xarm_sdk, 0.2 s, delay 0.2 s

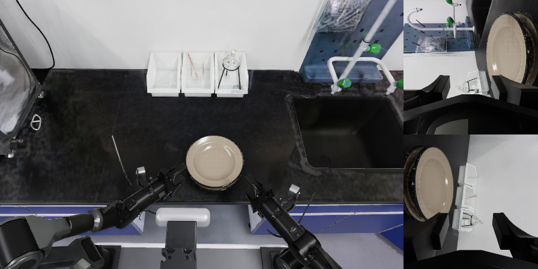R 196 -175 218, 82 54 -19, 15 10 98, 60. L 241 39 198, 67 -73 -17, -11 12 -99, 59. Camera -93 -26 927, 56 0 -83, 2 -100 1
right.set_servo_cartesian([195.8, -175.1, 217.5, 100.7, 0.0, 123.3])
right.set_gripper_position(591)
left.set_servo_cartesian([240.5, 39.1, 198.0, -99.7, 0.0, -137.6])
left.set_gripper_position(580)

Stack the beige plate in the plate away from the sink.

finish()
